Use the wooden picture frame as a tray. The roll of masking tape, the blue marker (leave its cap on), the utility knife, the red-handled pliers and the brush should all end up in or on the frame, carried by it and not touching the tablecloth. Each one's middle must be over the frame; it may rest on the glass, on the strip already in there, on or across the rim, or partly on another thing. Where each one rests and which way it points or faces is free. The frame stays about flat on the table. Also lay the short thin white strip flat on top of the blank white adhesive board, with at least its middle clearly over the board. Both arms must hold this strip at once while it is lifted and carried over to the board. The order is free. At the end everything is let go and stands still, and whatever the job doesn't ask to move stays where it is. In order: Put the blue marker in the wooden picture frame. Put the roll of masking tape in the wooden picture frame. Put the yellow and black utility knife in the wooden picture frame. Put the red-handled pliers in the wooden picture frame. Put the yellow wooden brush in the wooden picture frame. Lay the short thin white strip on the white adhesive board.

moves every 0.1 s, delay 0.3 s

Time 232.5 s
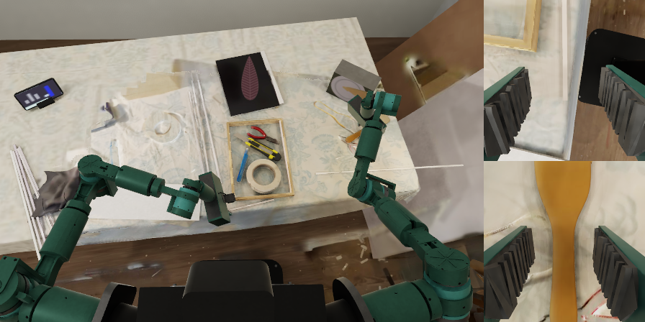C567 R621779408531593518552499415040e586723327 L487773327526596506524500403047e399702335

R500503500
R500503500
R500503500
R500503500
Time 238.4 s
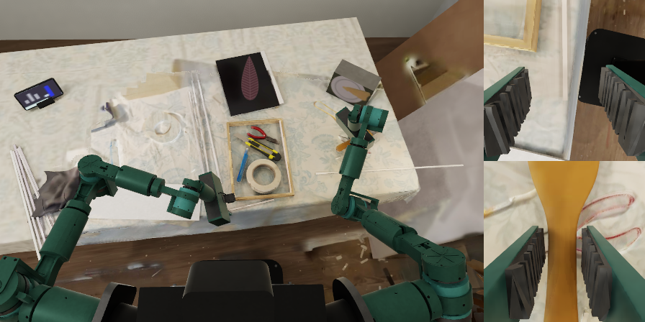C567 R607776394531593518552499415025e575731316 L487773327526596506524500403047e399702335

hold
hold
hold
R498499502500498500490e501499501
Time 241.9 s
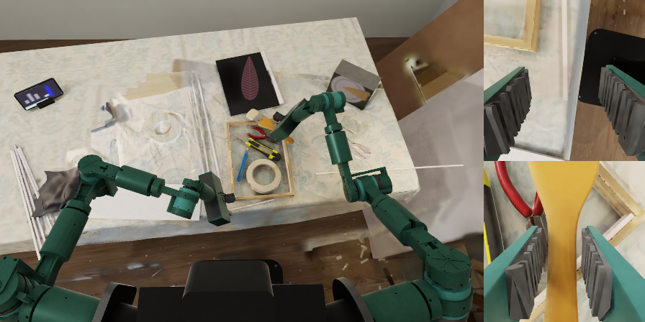C567 R533773402472594522563501578025e582722325 L487773327526596506524500403047e399702335

R500504500
R500504500
R500503500
R500502500
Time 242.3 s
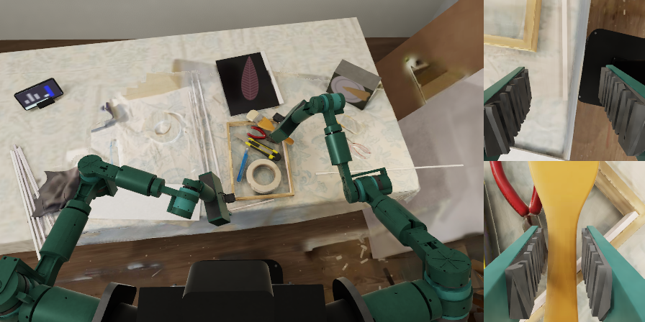C567 R533775403472594522563501577025e582722325 L487773327526596506524500403047e399702335

R500503500
R500503500
R500502500
R501502500
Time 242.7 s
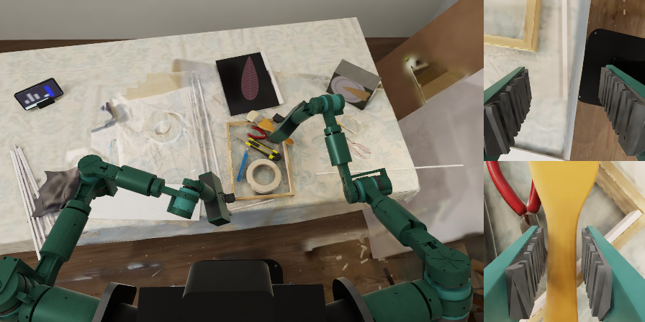C567 R533776403472594522563501577025e582723325 L487773327526596506524500403047e399702335

R500502500
R500503500
R500503500
R501502500
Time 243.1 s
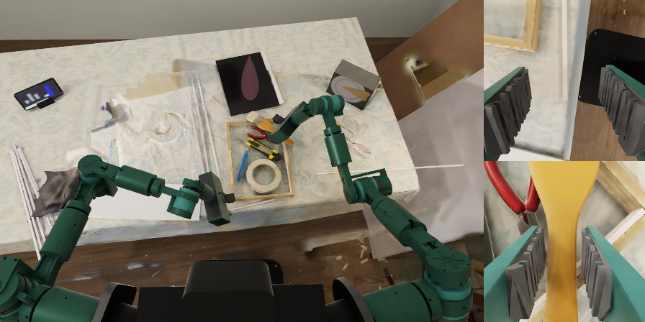C567 R533777402473594522563501577025e582723324 L487773327526596506524500403047e399702335

R500502500
R500502500
hold
hold
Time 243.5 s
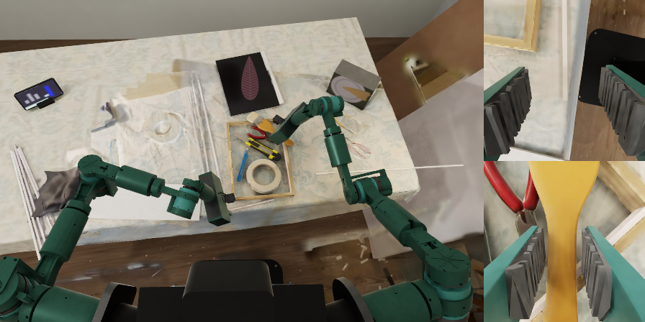C567 R534778402473594522563501577025e582723324 L487773327526596506524500403047e399702335

hold
hold
R500500500500500500514
R500500500500500500510
R500500500500500500506
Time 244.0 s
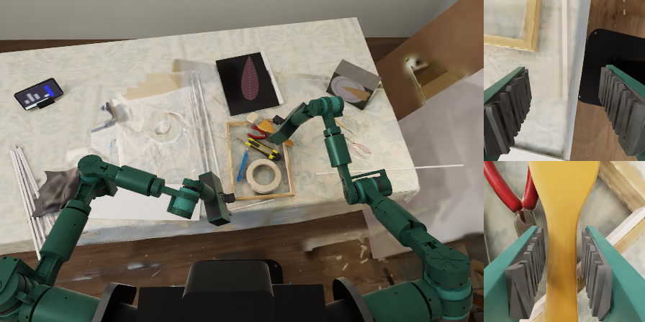C567 R534779402473594522563501578025e582723324 L487773327526596506524500403047e399702335

hold
hold
hold
R500494500
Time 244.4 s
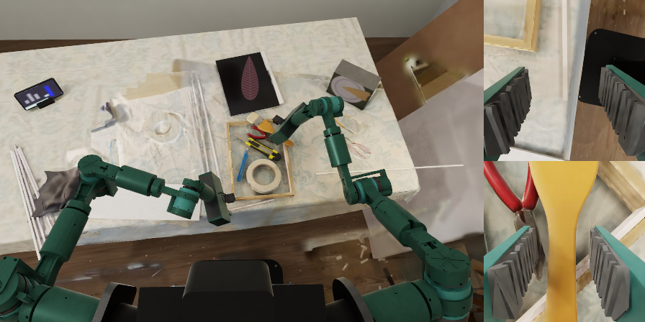C567 R534779402473594522563501578035e582723324 L487773327526596506524500403047e399702335

R500488501
R500486500
R500485500
R500486500
R500492500
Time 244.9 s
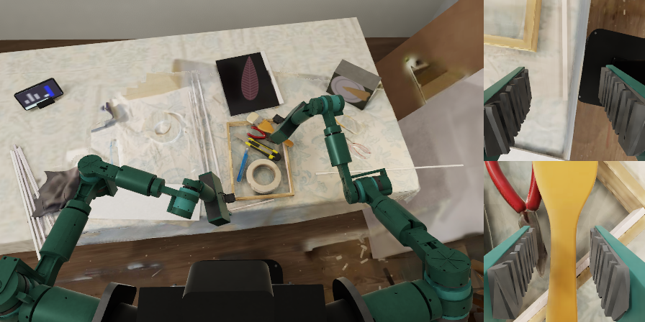C567 R533775402473594521563501578035e582722325 L487773327526596506524500403047e399702335

R500497500
hold
hold
hold
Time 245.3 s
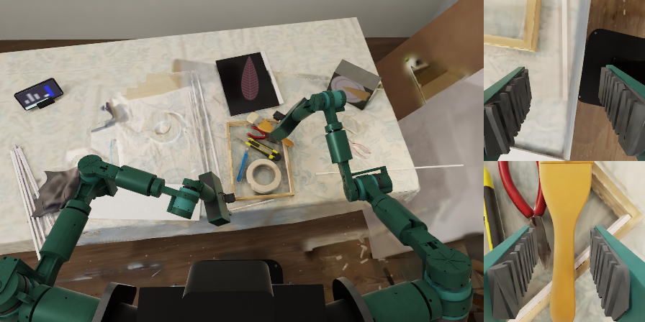C567 R533772402472594521563501578035e582722325 L487773327526596506524500403047e399702335

R497500496500498500500e501503498
R490501483501491501500e505511494
R480501465503483503500e511521487
R472503444503475504500e517528481
R468504423502468505500e519530477
R470505407501464505500e521530475
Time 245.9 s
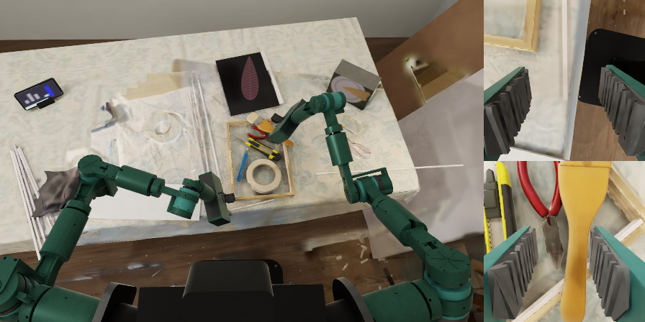C567 R529771395467592520553500585035e584726322 L487773327526596506524500403047e399702335

R476505398500464505500e521527474
R484504400499466505500e519523475
R493503416499472504500e515518479
R498501447499483503500e510511487
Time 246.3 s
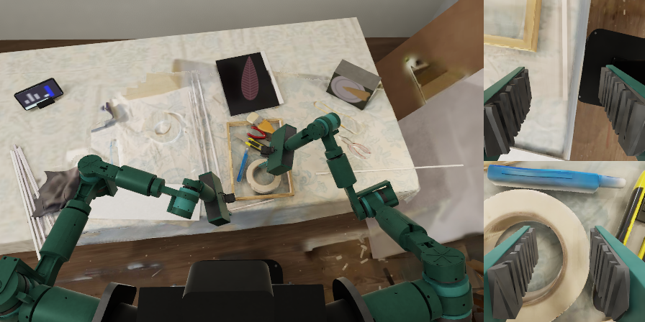C567 R516772359454589502504500600035e592737314 L487773327526596506524500403047e399702335

R500501479499494501500e504504495
R500501496
hold
hold
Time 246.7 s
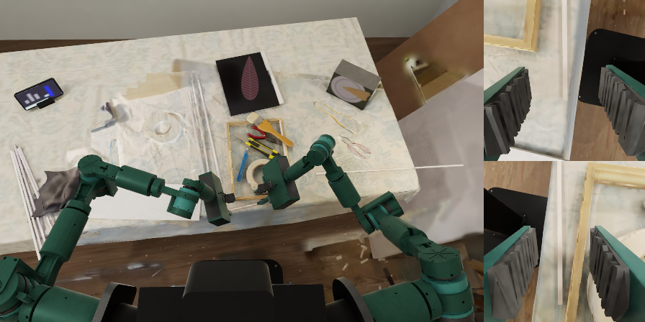C567 R514772334452587487477502597035e596742307 L487773327526596506524500403047e399702335

hold
R497504497500499500486 L499504500500501501474
R495507495500499500486 L498507499499500501474
R494508494500500500493 L497508499499500500482
R494507494 L498508500500500500493
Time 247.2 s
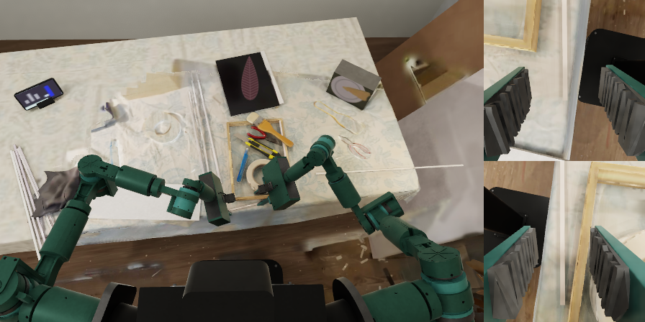C567 R514773334452587487477501597029e596743306 L487774328526596507524500403039e399702335

R494507494 L498507500
R495506495 L498506499
R497504497 L499504500
R499505499 L500505500
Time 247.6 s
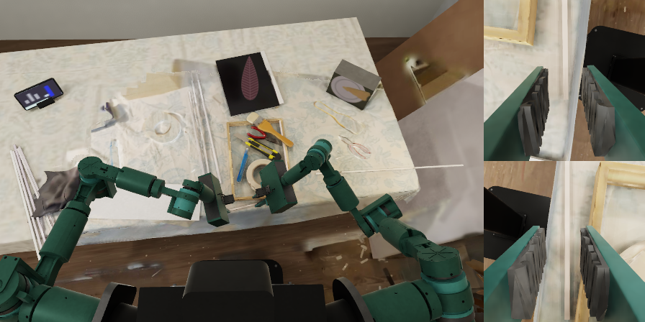C567 R512776332452587488476501597024e596744305 L486777327525597506524500403022e398703334

R499506499 L500506500
R499506499 L500506499
R500505500 L500505500
R500503500 L500503500
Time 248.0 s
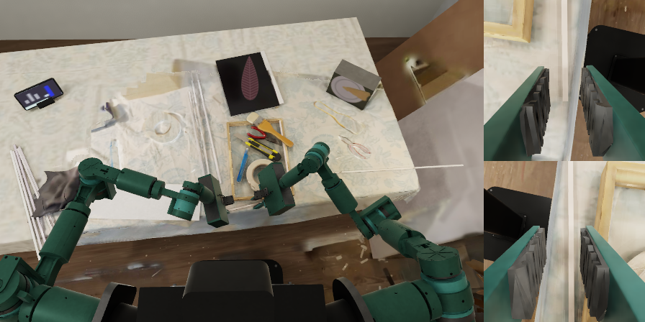C567 R511778331452587488477501597024e596745304 L486779327525597506524500403022e398705334

R500503501 L500503500
R500504501 L500504500
R500504501 L500504500
R499503501 L500503500
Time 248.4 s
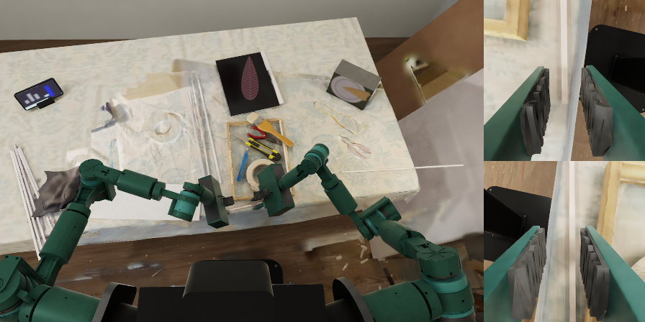C567 R511779331452587488477501597024e596745303 L486781327525597506524500403022e398706334

R499503501 L500503500
R500503501 L500503500
R500503501 L500502500
R500502501 L500502500
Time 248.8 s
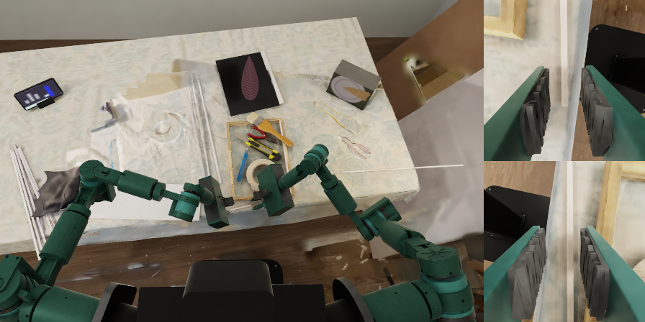C567 R511781332452587488477501597024e596745303 L486782327525597506524500403022e398706333

R500502500 L500502500
R500502500 L500502500
R500503500 L500503500
R499503500 L500503500
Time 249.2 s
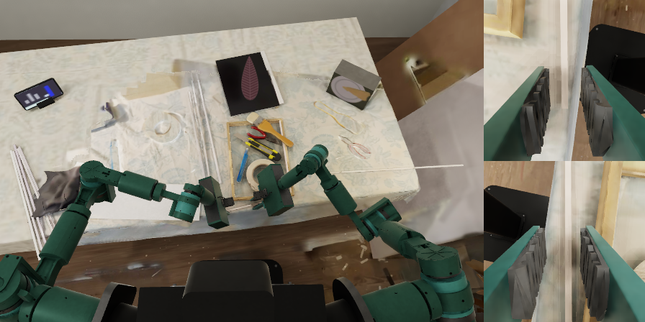C567 R511782332452587487477501597024e596746302 L486783327525597506524500403022e398707333

R500503500 L500502500
R500502500 L500502500
R500502500 L500503500
R500503500 L500503500
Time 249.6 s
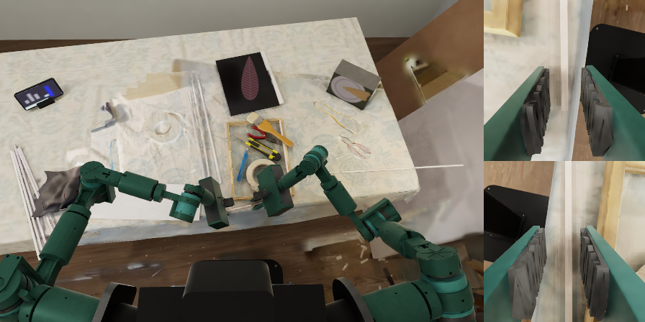C567 R511783332452587487476501597023e596746302 L486784327525597506524500403022e398708333

hold
hold
hold
hold
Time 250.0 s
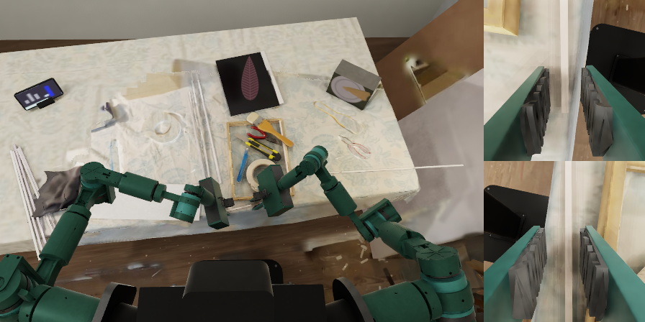C567 R511783332452587487477501597022e596746302 L485785327525597506524500403021e398708333

hold
hold
R500502500
R500503500
R500502500
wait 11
R500502500500499500478 L500500500500500500479
R500502500500499500478 L500500500500500500479
R500501499500499499487 L500500500500500500487
hold
R501499498
R502499499
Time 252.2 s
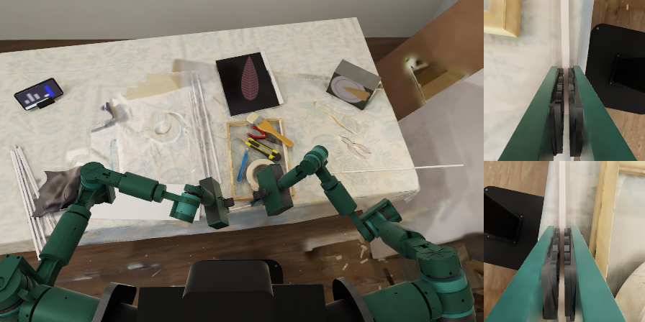C567 R510783333451586488477500597004e596746302 L486785327525597506523500403004e398708333

R500494499 L498494500
R497489499 L497488500
R497487499 L496487501
R497486500 L497486501
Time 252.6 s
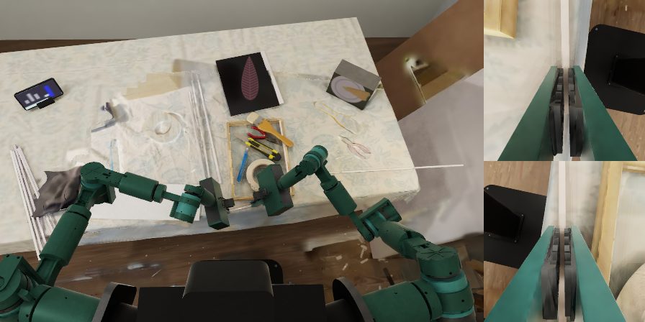C567 R510783332452587487476501597004e596745303 L486784326526596505524499403004e397707333

R497486500 L497486501
R497486500 L496486501
R499492500 L497491501
R500497500 L499497501
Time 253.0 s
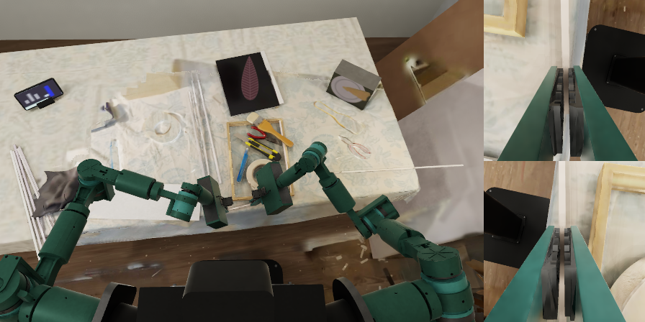C567 R509777332452587487477501597004e594744304 L485778327526596506524499403004e397705334

hold
hold
hold
R494500499500501500497 L494500501
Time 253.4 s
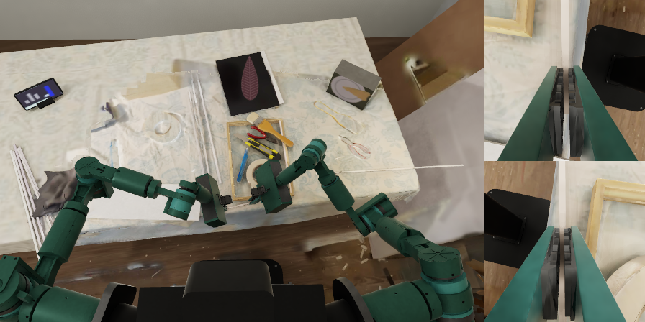C567 R509774332452587487477501597004e592743306 L484776327526596506523499403004e395704335

R488500500 L488500502500502500496
R486499500500502500497 L485500502
R486499499500502500497 L485500502500502500496
R486499499500502500497 L486500502500503500496
R486499500500502500497 L485500503
R488499500 L487500502500502500496
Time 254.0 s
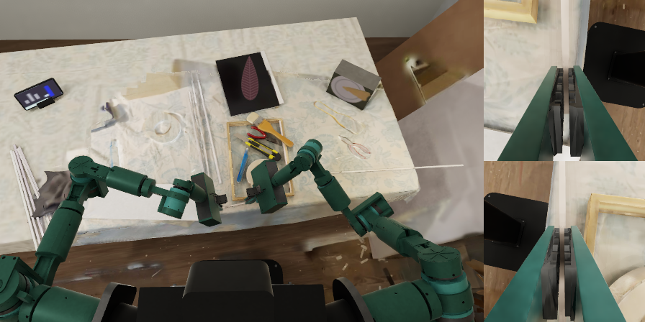C567 R504774333452587489480501598004e589742306 L479776328526596505521500402004e390703335

R488500500500502500497 L488500502
R487500499 L487500502500502501496
R486500499500502500497 L485500503500502501496
R486500499500502501497 L485500503500502500496
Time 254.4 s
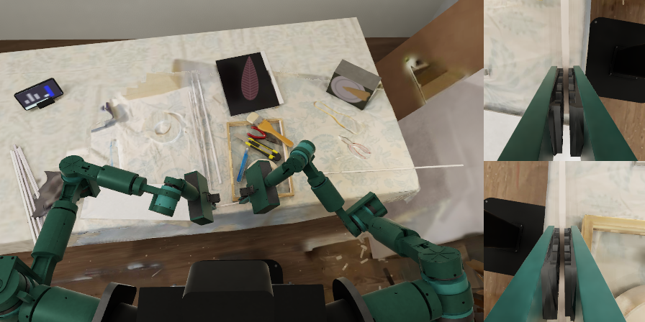C567 R498774333452587491482501598004e584742305 L473775328526596504518500402004e385703335

R486500499500502501497 L485500502500502500496
R486500500501502500497 L486500502500502500496
R488500500 L488501502
R488499500500502500497 L488500502500502500496
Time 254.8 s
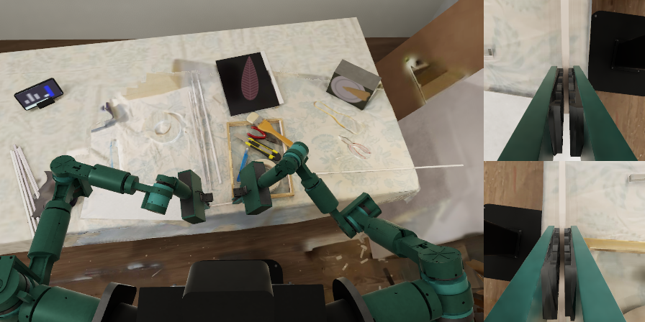C567 R493774332450586492486501599004e580741304 L467775329526597503514499401004e379703335

R487499499 L486500502
R486500499500502500497 L485500503500502500496
R486500500500502500497 L485500503
R486500500500502500497 L485500502500502500496
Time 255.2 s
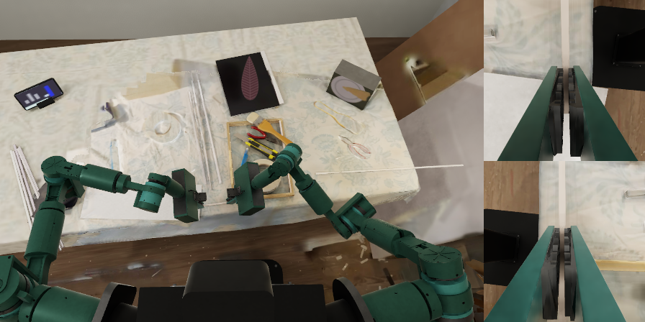C567 R487774332451587494489501599004e576740303 L462776330526596502511499401004e373702334

R486500499500502500497 L486500502500502500496
R488500499 L488500502e488505495
R488500499500502500497e496495504 L488500502500502500496e488506494
R487500500e496494505 L486501502
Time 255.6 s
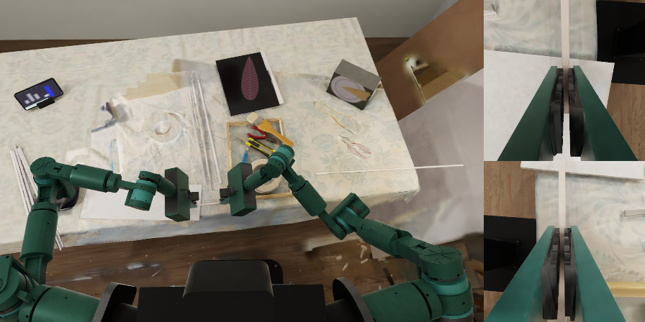C567 R481774332450587496492501600004e572739303 L456776331526596502508500400004e367702333

R486500500500502500497 L486500502500502500496
R486499500500502500497 L486500503
R486500499500502500497 L485500503500502500496
R486500499500503500497 L485500502500502500496
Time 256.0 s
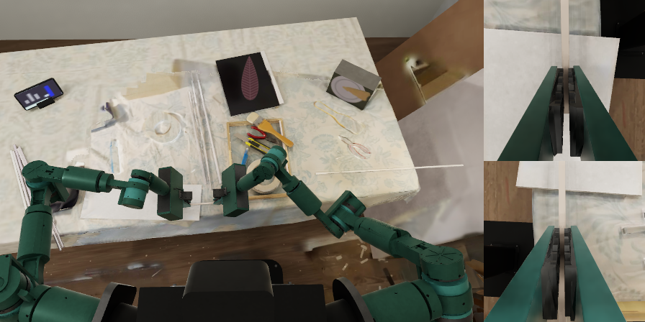C567 R476774332450587497495501600004e569737303 L451776331526596501505500400004e361703331

R488500500e497493507 L488500502500502500496
R488500500e498491509 L489500502
R487499500500502500497 L487500503500501500496e489505493
R486499500 L486500502500503500496e487506492
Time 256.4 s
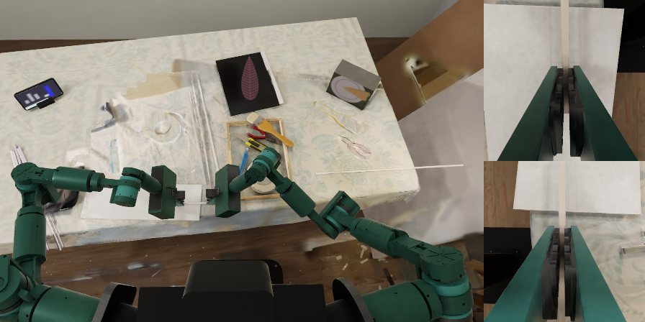C567 R470774332450587499499501600004e564735303 L445776332526596500501499400004e356702329

R485499499500502500497 L486500502
R485499499500502500497e494491506 L485500503500502500496
R485499499500502500497e495490508 L485500502
R489500500 L489500502500501500496
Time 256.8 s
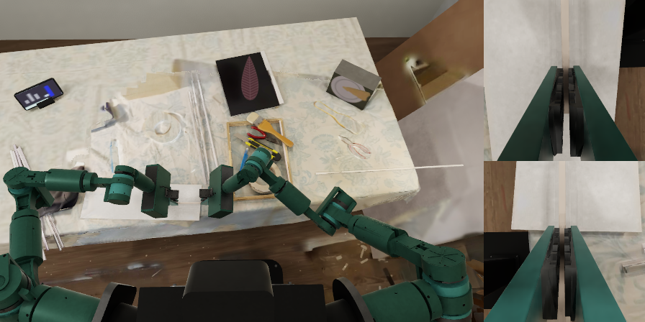C567 R465774332450587500501501600004e562732305 L440776333526596499499500400004e351703327

R489502500 L489502501
R489504500 L488504501
R489504500e496492505 L489504501e491508491
R489504500e497491507 L490504501e492509491
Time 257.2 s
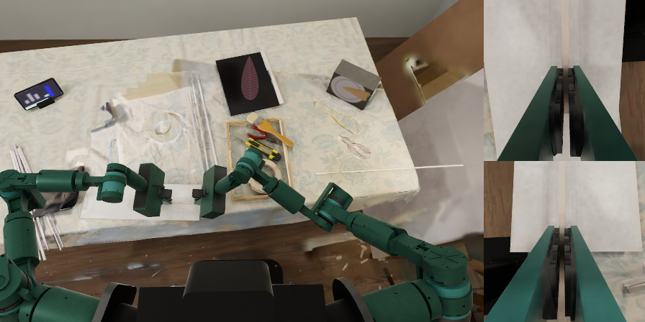C567 R460774332451587501504501600004e559729306 L434776334526596499497499400004e346703324

R491504500 L491504500
R491503500 L491503500
R492502500 L492503501
R493502500e499493506 L493503501
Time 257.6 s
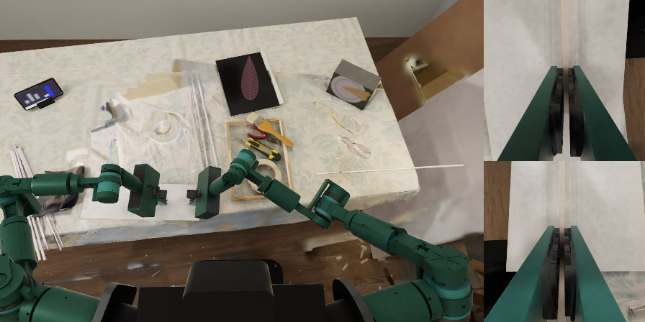C567 R455776332451587501503501600004e556726308 L430778334526596498497499400004e342705321

R494502500e500492507 L494502501
R495502501 L495502501
R495502501 L495502501e497507494
R497501500 L497501500e499508495
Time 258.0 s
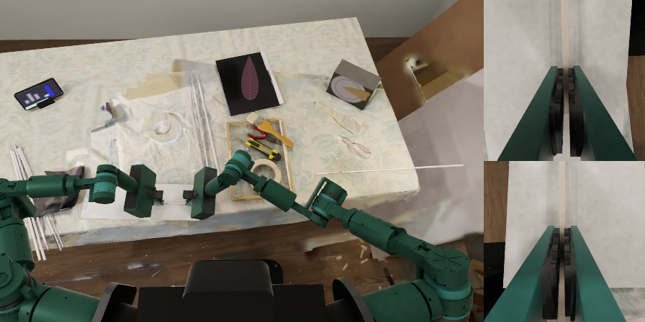C567 R453777332451587501503501600004e555724308 L427779334526596498497499400004e340705319

R498501499 L498502500
R497502500e502495506 L497503500
R497503500e502494507 L497503500
R498502501 L498502501
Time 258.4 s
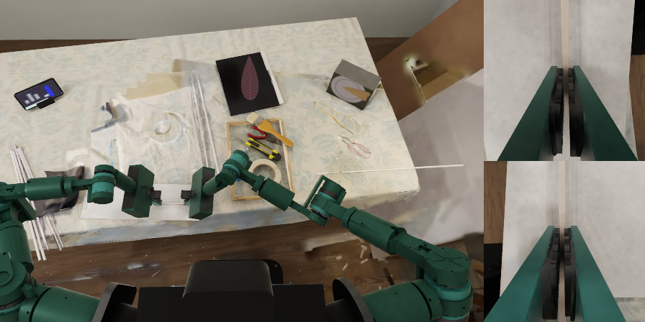C567 R451778333451587501503501600004e554722309 L426780334526596498497499400004e338706318

R498502500 L498502501
R498502499 L499502501
R498502500 L499502500e500507496
R498502500 L498502500e500508495
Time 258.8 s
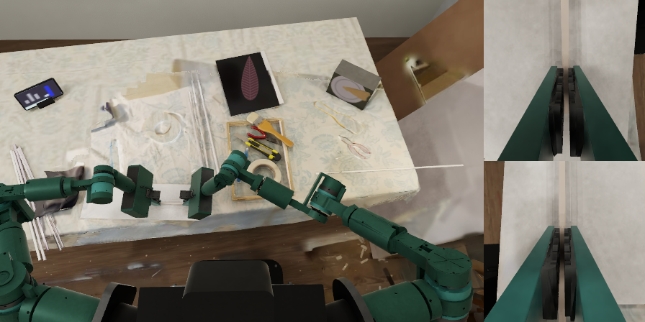C567 R450779333451587501503501600004e553720310 L425781334526596499497499400004e338707317

R498502500e502495506 L498502500
R498502500e503494507 L499502500
R499501500 L499501501
R499501500 L498502501
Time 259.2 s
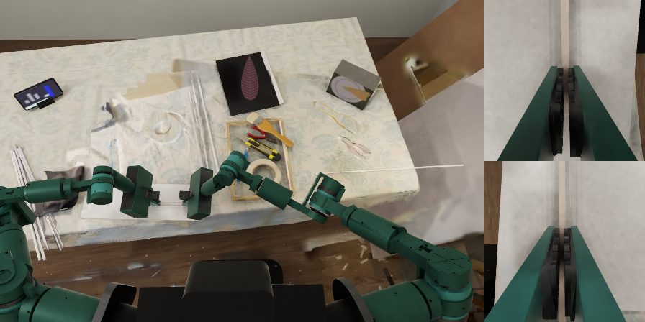C567 R449780332451587501503501600004e553720310 L424782334526596498497499400004e337709316

R498502500 L499502500
R498502500 L499502500
R498502500 L498501501
R498502500 L499501501e500506496
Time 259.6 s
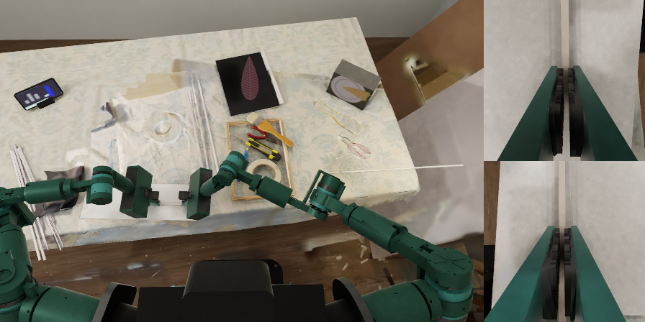C567 R449781333451587501503501600004e553718311 L423782334526596499497499400004e337709315

Re502497504 Le501507497
Re503497505
hold
hold
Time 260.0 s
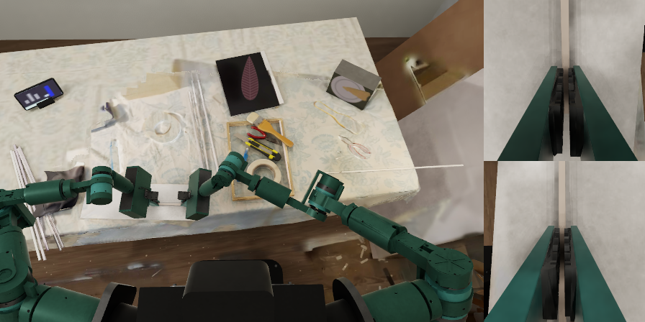C567 R448782332451587501504501600004e552718311 L423783334526597498497499400004e337710314

R500499500500501500527 L500500500500500500526
R501500500500501500527 L500500500500500500526
R500500500500500500520 L500500500500501500519
R500500500500500500509 L500500500500501500508
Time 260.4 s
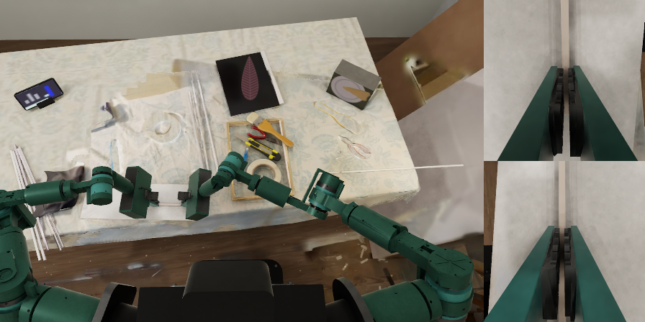C567 R448782333451587501503501600010e553717312 L423783334526597499497499400011e337711314

hold
hold
hold
R500494500 L500494500
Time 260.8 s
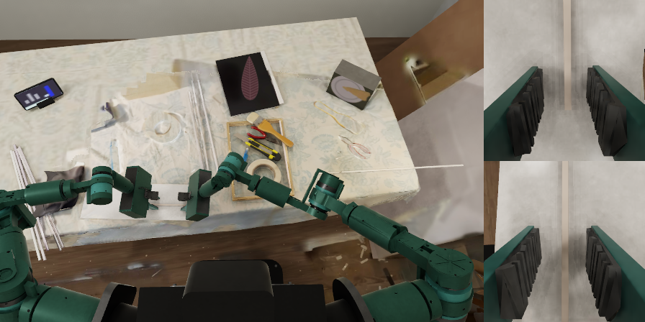C567 R448782332451587501503501600031e553717312 L423783334526597499497500400030e337710314

R500488500 L500488500
R500488501 L500489500
R502489501 L499489500
R504488500 L498487500
R505487500 L497486501
R505488500 L497486501
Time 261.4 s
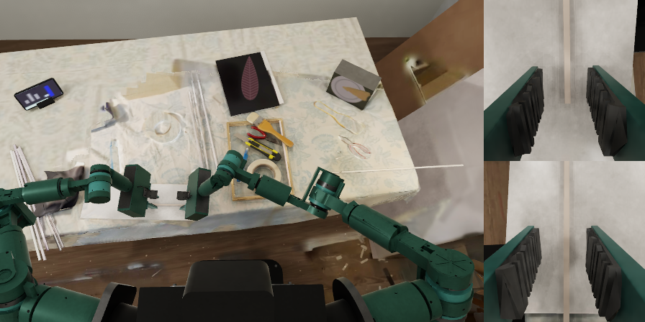C567 R448777332451587501503501600031e553716313 L422779334526597499496499400030e336709315

R505488500e507493510 L498486500e500501500
R505487500e508492511 L498486500e501502499
R505486501 L498486500
R505488501 L498487500
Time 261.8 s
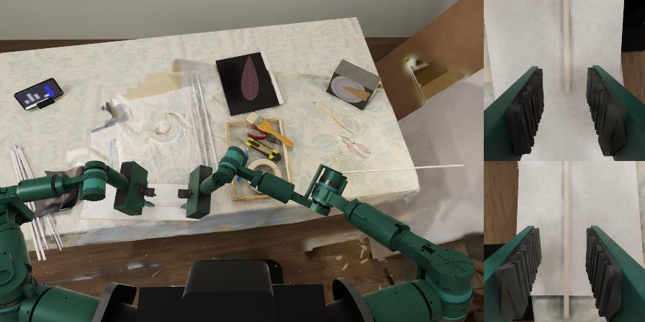C567 R450772332451587501503501600031e555715315 L421772335526597499497500400030e336707315

R503494500 L499493500
hold
hold
hold
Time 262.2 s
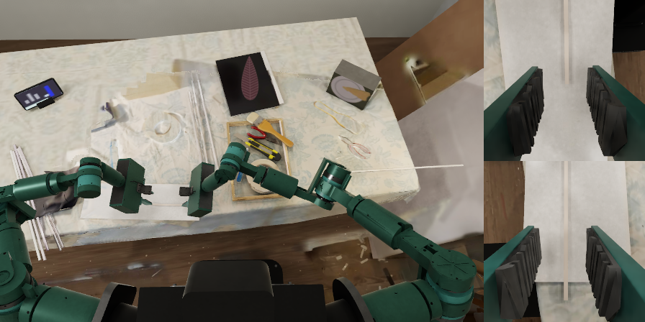C567 R452767332451587501503501600031e557713318 L421768335526597499496500400030e336706315

hold
hold
hold
hold
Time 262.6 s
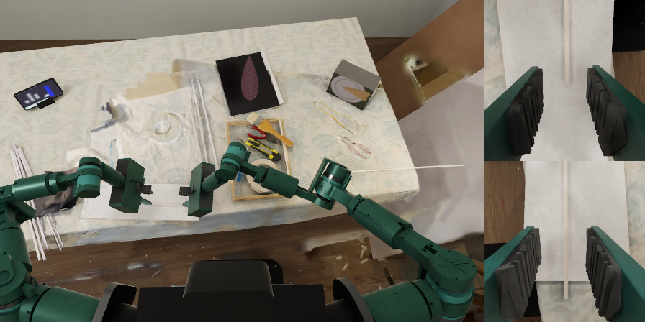C567 R452767332451587501503501600031e557713318 L420768335526597499496500400030e336706316

hold
hold
hold
hold
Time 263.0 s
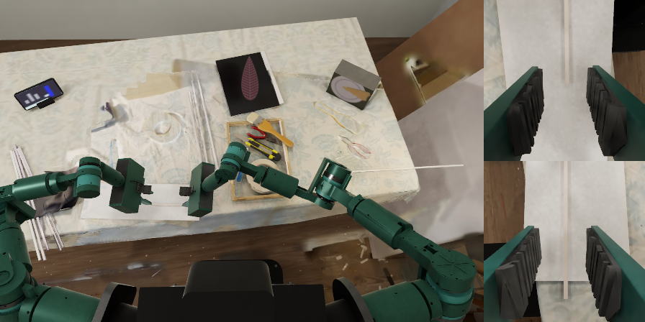C567 R452767332451587501503501600031e557713318 L420768335526597499496500400030e336706316

hold
hold
